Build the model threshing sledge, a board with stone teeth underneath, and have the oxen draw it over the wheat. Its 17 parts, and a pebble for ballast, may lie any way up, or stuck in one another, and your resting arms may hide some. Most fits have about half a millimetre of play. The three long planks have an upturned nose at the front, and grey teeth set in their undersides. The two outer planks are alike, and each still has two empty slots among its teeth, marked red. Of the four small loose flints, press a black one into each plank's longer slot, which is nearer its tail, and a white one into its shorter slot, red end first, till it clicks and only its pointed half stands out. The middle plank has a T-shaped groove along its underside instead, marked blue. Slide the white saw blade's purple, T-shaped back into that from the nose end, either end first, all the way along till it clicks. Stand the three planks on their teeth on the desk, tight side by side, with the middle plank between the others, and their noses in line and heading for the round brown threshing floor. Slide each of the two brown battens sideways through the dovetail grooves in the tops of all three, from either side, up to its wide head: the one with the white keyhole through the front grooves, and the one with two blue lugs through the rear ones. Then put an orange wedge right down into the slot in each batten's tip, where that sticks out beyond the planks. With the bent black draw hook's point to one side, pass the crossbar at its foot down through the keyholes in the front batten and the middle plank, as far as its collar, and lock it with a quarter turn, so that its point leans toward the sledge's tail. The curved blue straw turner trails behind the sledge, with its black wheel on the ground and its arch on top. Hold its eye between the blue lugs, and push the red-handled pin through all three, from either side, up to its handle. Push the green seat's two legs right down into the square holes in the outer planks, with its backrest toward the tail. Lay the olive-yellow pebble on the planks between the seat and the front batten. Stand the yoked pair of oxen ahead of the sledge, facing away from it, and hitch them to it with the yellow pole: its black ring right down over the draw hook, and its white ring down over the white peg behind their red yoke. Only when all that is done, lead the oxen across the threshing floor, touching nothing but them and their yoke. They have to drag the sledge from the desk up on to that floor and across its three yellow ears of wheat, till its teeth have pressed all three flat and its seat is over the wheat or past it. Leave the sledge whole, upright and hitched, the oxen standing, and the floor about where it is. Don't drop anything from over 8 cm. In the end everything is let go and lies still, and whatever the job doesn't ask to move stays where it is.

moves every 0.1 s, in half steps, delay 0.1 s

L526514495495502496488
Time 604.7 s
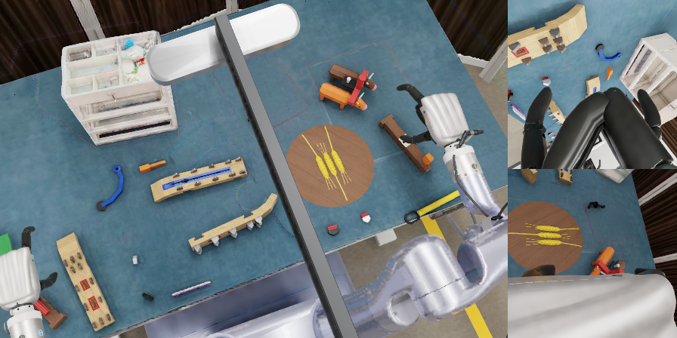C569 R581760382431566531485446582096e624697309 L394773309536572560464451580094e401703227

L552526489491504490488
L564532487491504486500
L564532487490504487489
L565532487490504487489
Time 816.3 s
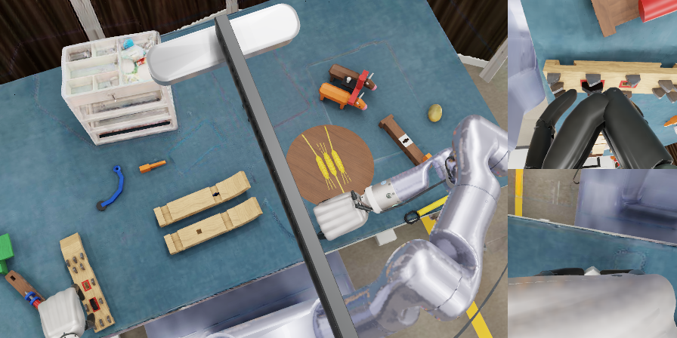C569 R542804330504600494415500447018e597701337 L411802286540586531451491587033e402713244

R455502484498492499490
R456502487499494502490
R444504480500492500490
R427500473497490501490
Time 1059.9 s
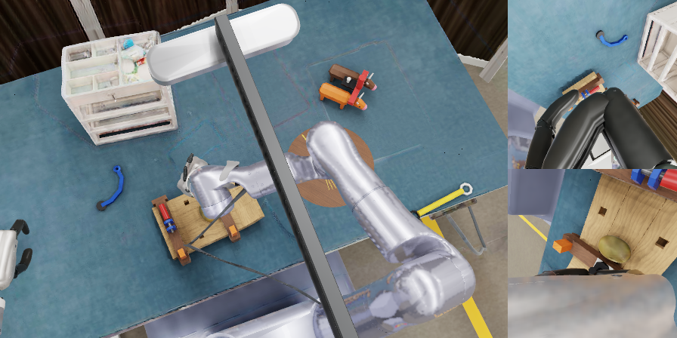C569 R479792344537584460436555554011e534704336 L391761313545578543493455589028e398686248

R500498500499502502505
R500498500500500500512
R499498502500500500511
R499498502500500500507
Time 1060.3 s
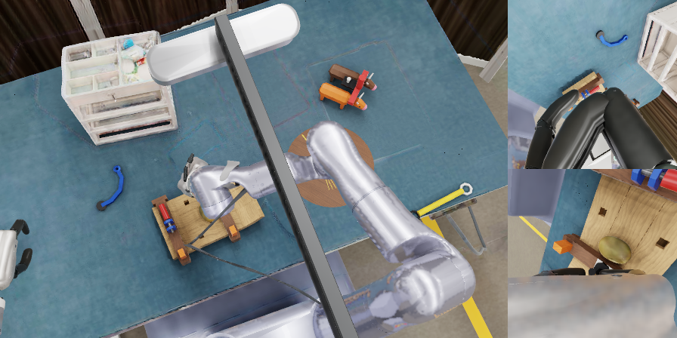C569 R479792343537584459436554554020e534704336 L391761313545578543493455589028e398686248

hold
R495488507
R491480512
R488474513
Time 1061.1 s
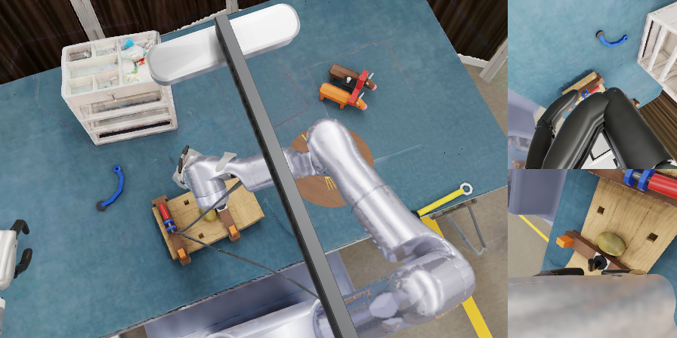C569 R477787346537584460436554555021e533701337 L391761313545578543493455589028e398686248

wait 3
L510522517494488498500
L523544533490476494500
L530540533491480490500
L530540533491480490500
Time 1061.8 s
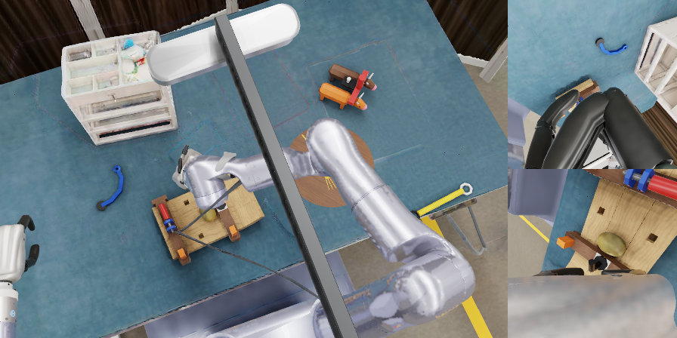C569 R477787346537584459436554555021e533701336 L394767317542580544482460590028e398687251

L527548539489476489500
L532540532492482488500
L530540533491480490500
L530548538488474491500
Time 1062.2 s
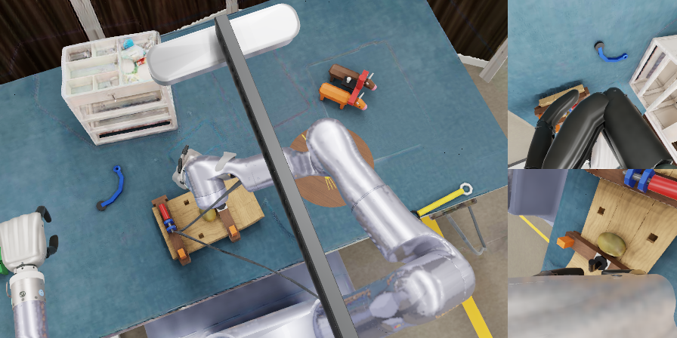C569 R477787346537584459436554555021e533701336 L397775324537581545466467588028e399692257

L534542533491482490500
L532542532492482488500
L528548537488474491500
L533540535491480490500
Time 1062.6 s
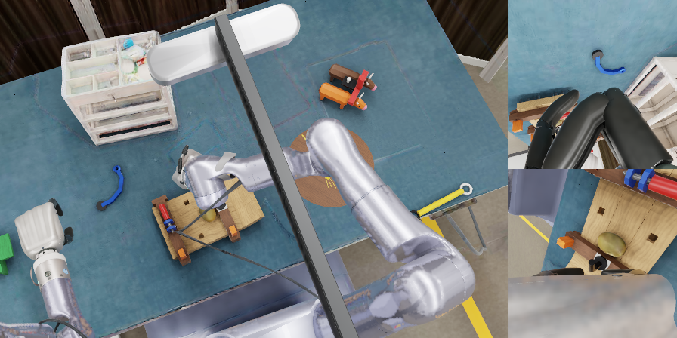C569 R477787346537584459436554555021e533701336 L403785332535583544448478583028e403700266

L535540536492480488500
L527548539488476491500
L532540534492482493500
L532542532492482493505
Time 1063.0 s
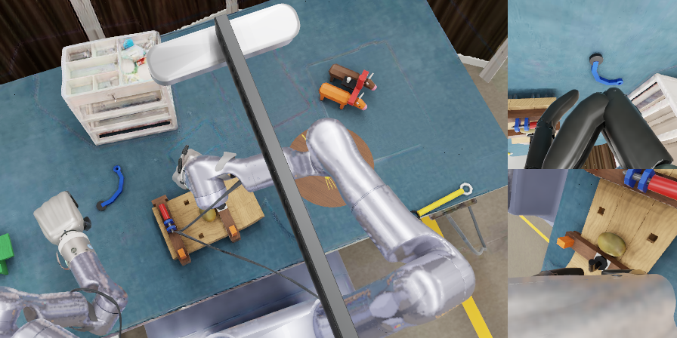C569 R477787346537584459436554555021e533701336 L408792338533584544437485576028e408707274

L528544533490478492505
L532540534491480490500
L520524519496490494500
L516518515497492497500
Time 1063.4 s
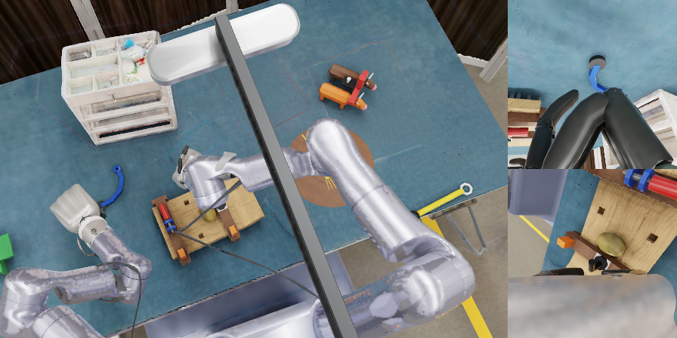C569 R477787346537584459436554555021e533701336 L411799344531585543427492568029e415712281

L512520513494490498500
L517520517495490496500
L516518513495492496500
L513514510497494497500
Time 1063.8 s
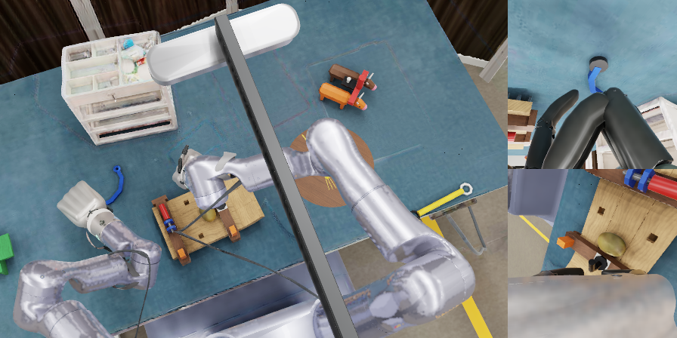C569 R477787346537584459436554555021e533701336 L413803346529586542422496563029e419715284

L512512509499494497500
L510512508497494497500
L510512508497496497500
L509512510499496497500
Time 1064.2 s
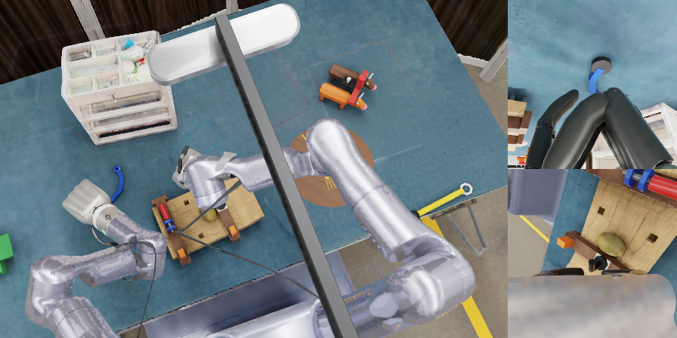C569 R477787346537584459436554555021e533701336 L414805348529586542420498560029e422717286

L507508505
L506504502
hold
hold
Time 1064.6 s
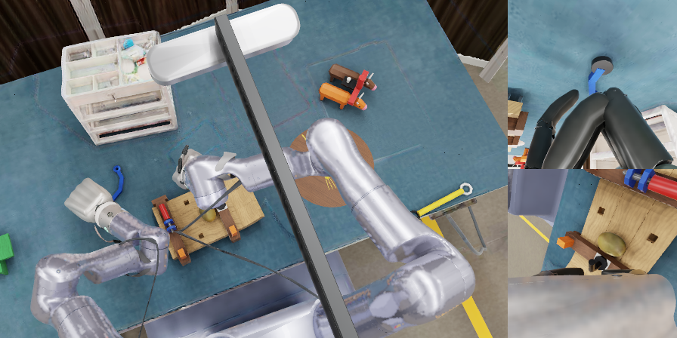C569 R477787346537584459436554555021e533701336 L415806349529586542419499559029e424718287

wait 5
L506512507
L509522510
L513524510498498499500
L510518508
L510514508
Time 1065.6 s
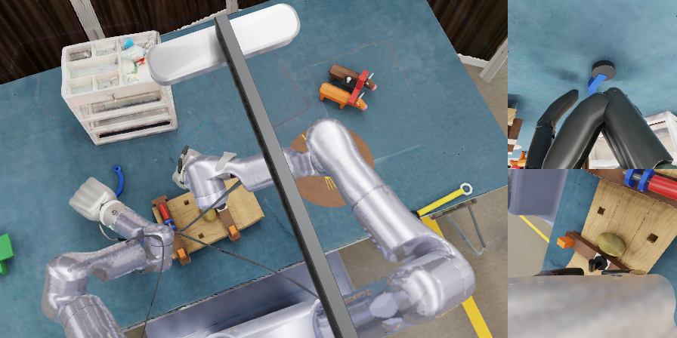C569 R477787346537584459436554555021e533701336 L416810351529586542418499558029e427720288

L506514507
L506514507
L503508503
hold
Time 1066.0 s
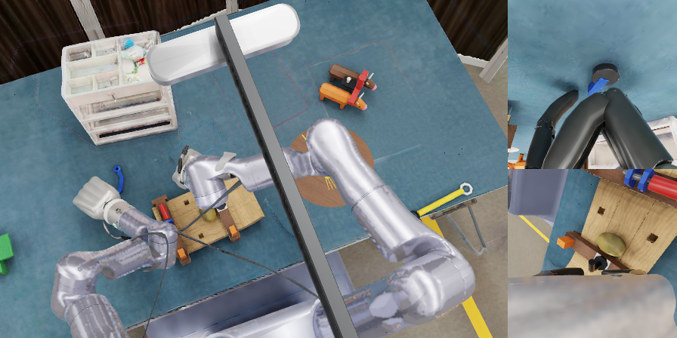C569 R477787346537584459436554555021e533701336 L417813352529586542418499558029e430722288

L501502503500500500482
L501506503500500500482
L503506503500500500486
L504504501500500500494
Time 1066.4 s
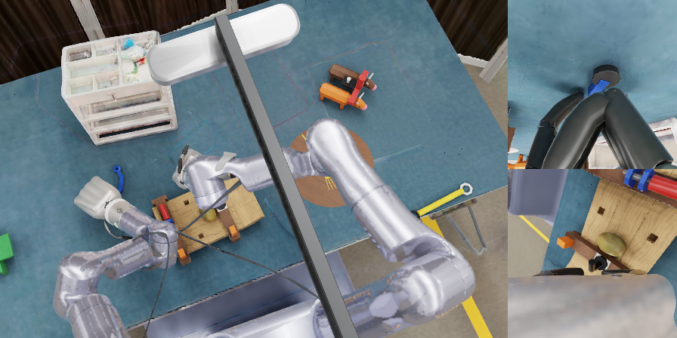C569 R477787346537584459436554555021e533701336 L418813352529586542418499558010e430723288

L502502501502502501493
L500500500
hold
hold
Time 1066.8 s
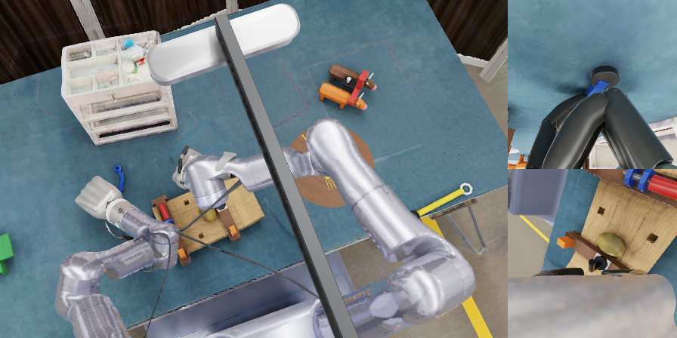C569 R477787346537584459436554555021e533701336 L418814352529586542419499558008e431723289

hold
Le501494507
Le501494507
hold
hold
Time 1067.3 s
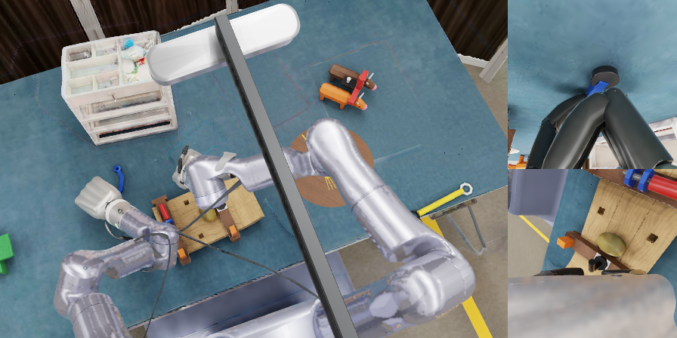C569 R477787346537584459436554555021e533701336 L418814352529586542419498558008e430722289

hold
L501472498
L501444498
L509430493512504496496
L523434481523510492496
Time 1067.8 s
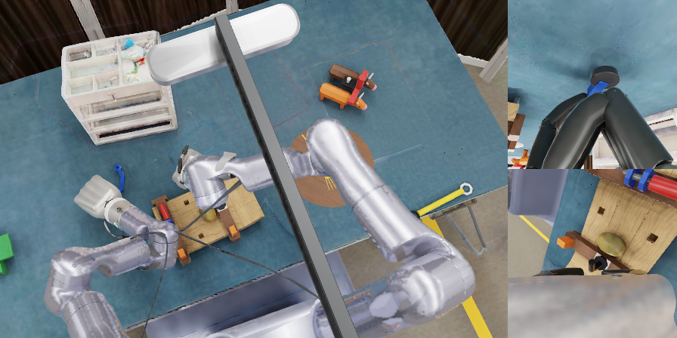C569 R477787346537584459436554555021e533701337 L420805352531584545420498560008e426718289

L515464478512510496496
R494486498486504507500 L516468476517510496496
R488472493474508516500 L533456472527514491496
R490478498484508513500 L519474475515510495496
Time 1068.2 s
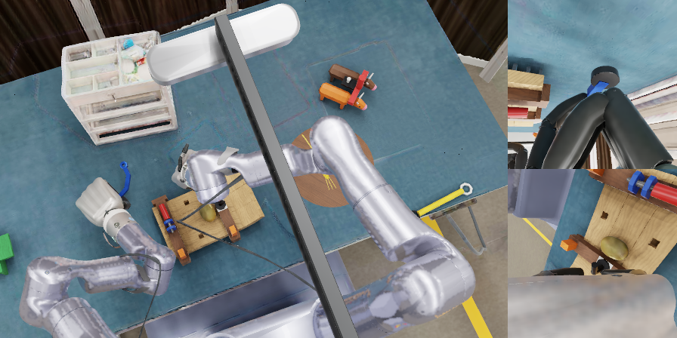C569 R476784345532581451435556551021e535701338 L427797346541574553425494566008e419715284

R491480494482508512500 L518472477516510493496
R487472488474508517500 L533458472526514489496
R490478498482508512500 L520474476515510495496
R488480497482508512500 L520474476517510496496
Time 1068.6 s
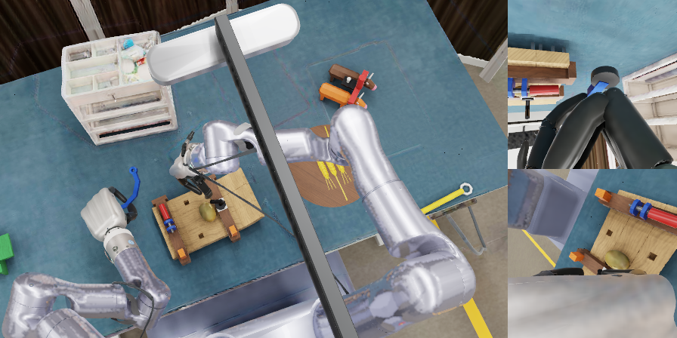C569 R475780344522577440432557547021e542700341 L432792341549565558430490571008e415716278

R485472490474510517500 L533458472525514491496
R490478498482508512500 L522476477516508493496
R491480496482508512500 L522474478517508494496
R485472490475510518500 L537460472526514489496
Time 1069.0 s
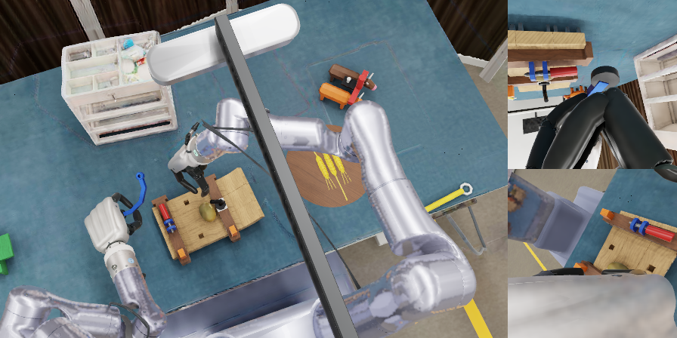C569 R472775342512568428429557542021e546701343 L437784337557553563435483574008e413718273

R492480499484508513500 L525476476516510493496
R491478496482508512500 L524474477517510494496
R486470492474508517500 L537460472526514489496
R490480498482508512500 L524476477516510493496e494516467
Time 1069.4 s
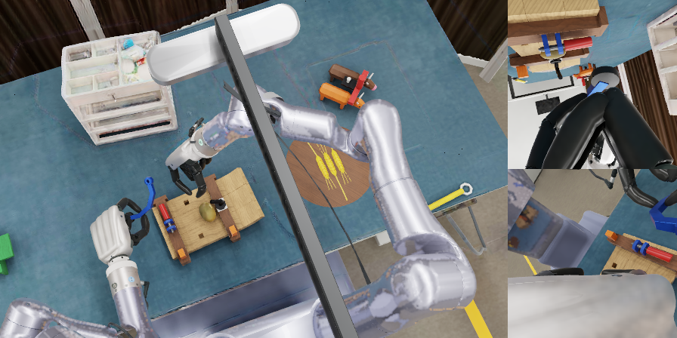C569 R470770341500556417425555537021e551704344 L445777331567538563441475577008e412722267

R490480494482508512500 L524474477517510494496e495516464
R486472488474508517500 L535460471526514489496
R489480496480508512500 L524476477516510493496
R491482494483508510500 L523478481516508493496
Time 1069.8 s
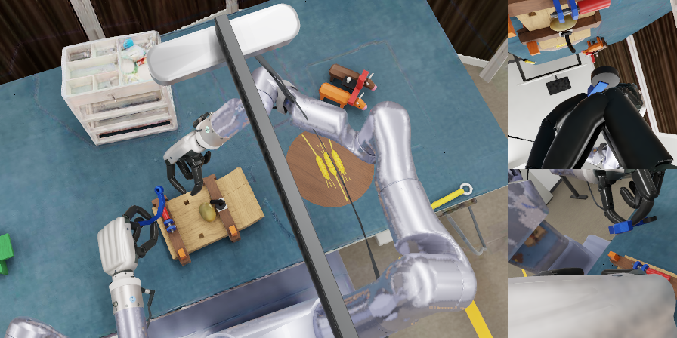C569 R468766340491545411423553534021e554706344 L450773326573527562445470578008e412725262

R488478491482506512500 L528468479521510491496e500518461
R491480494482506512500 L529472477518510492496e498516456
R490478492480508513500 L512486487510504496496
R490478492478508513500 L503496497
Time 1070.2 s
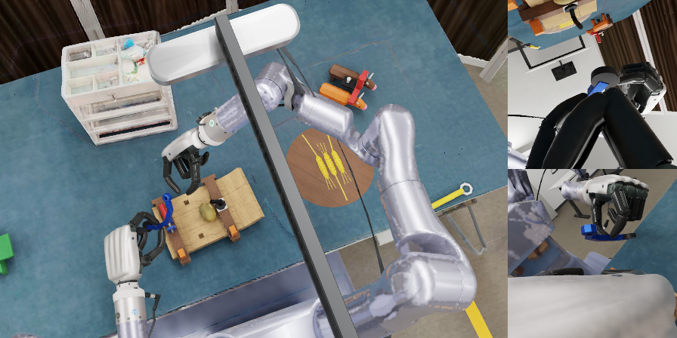C569 R466761338484532407419550531021e556709343 L454768323578516560448463577008e412727257

R490480494480506512500
R493488495489504506500
R495492496491504505500 Le495498481
R495490496489504506500e503520493 Le494498478
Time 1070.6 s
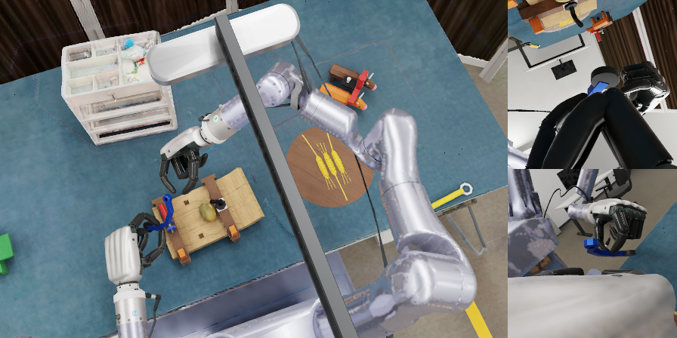C569 R464758338479522405418549529021e557712343 L455768323578516560448463577008e412727256

R493488495488504508500 L496498500
R495490496488504508500 L496498500
R495488496488504508500
R497490497491504505500
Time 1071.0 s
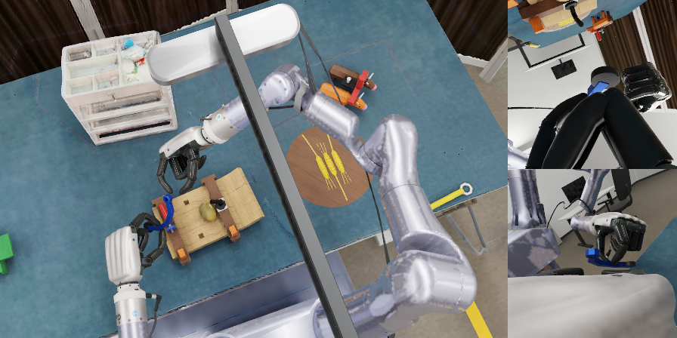C569 R463755337476512404415546527021e557715342 L455768323578516560448463577008e411727254

hold
hold
hold
hold
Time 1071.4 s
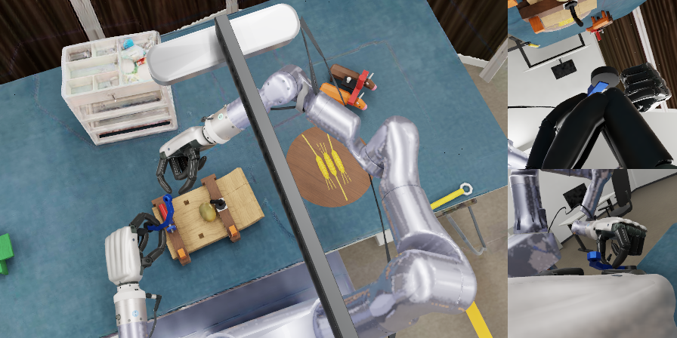C569 R463755337475511404415546527021e558715341 L455768323578516560448463577008e411727254

R495502485501496498500
R491502473504494495500
R494502476504494495500
R498504484
R497506486
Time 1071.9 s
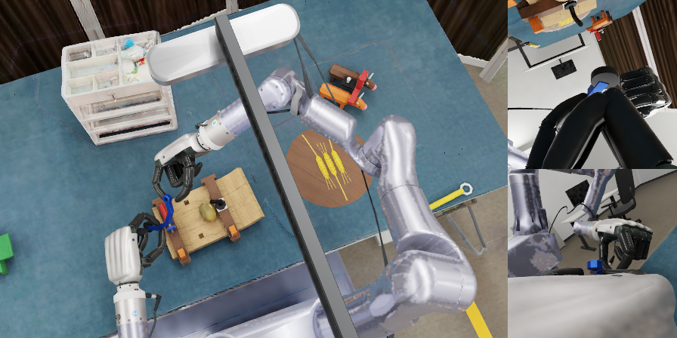C569 R462755332478512403415547525021e557715341 L455768323578516560448463577008e411727254

R498506488
R499506491
R498506488
R498506488
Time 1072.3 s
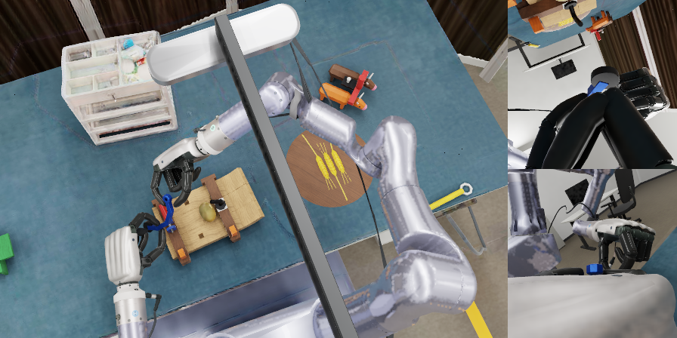C569 R461755329478512403415547525021e557716341 L455768323578516560448463577008e411727254

R499506491503500499490
R500504496503500499490
R501504498501498498490
R501504498500500500493
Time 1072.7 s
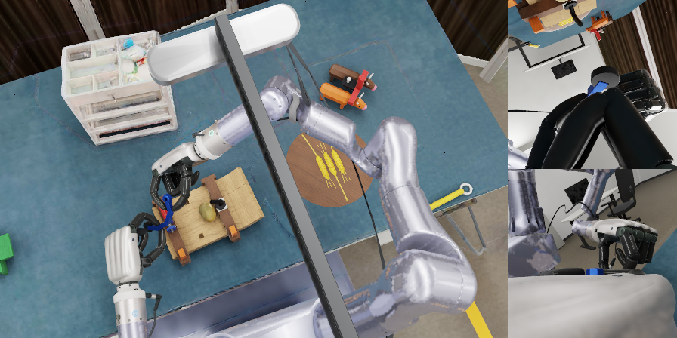C569 R461755328478513403416547526010e558716341 L455767323578516560448463577008e411727254

R501502498500500500493
R503502499500500500495
R503502499500500500495
R500502500501498498495
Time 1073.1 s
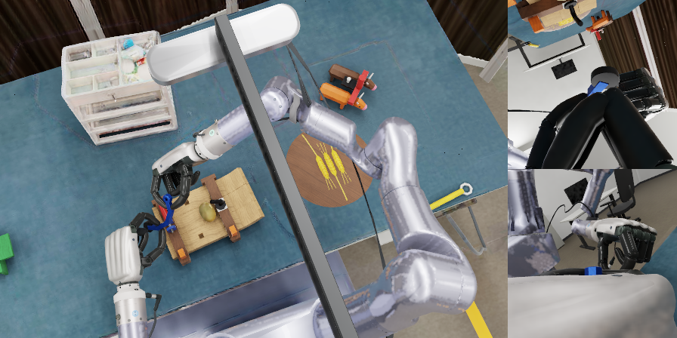C569 R461755328477513403415547526009e558716341 L455767323578516560448463577008e411727254

hold
hold
hold
hold
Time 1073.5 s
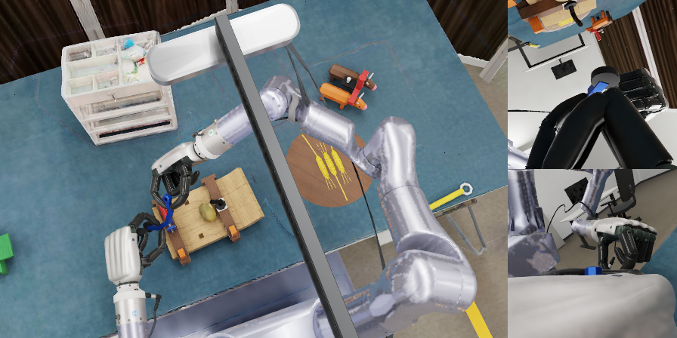C569 R460756328478513403416547525009e557716341 L455768323578516560448463577008e411727254

L502500501500500500514
L502500501500500500505
L500498500500500500513
L497498497500500500513
L497498497500500500508
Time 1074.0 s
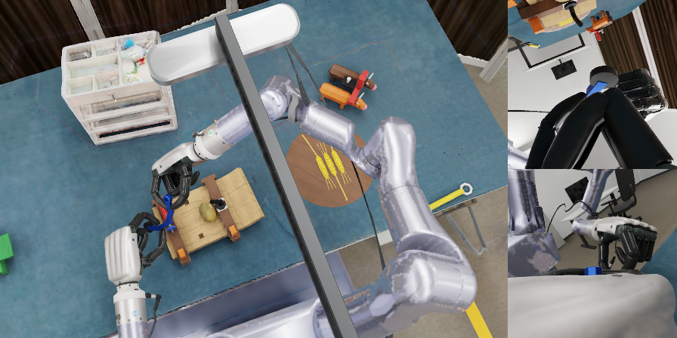C569 R461756328479513403416548525009e557716341 L454767323578516560448463577016e411727254

hold
L489498489
L478496480
L473496481
